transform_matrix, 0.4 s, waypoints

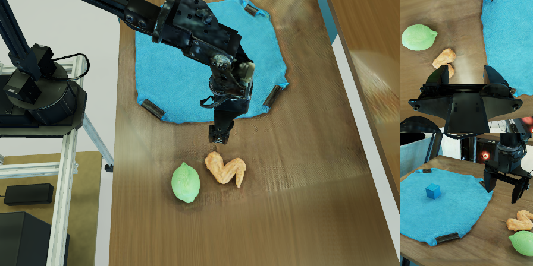R 317 -103 81, 2 -1 -100, 16 99 -1, 55. Camera 285 -350 530, 0 45 -89, 100 -1 -1
matrix: -0.988 0.155 0.019 0.317 0.155 0.988 -0.010 -0.103 -0.021 -0.007 -1.000 0.081; gripper: 0.055

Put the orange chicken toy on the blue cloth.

matrix: -0.977 0.215 -0.001 0.316 0.215 0.976 -0.009 -0.149 -0.001 -0.010 -1.000 0.068; gripper: 0.056
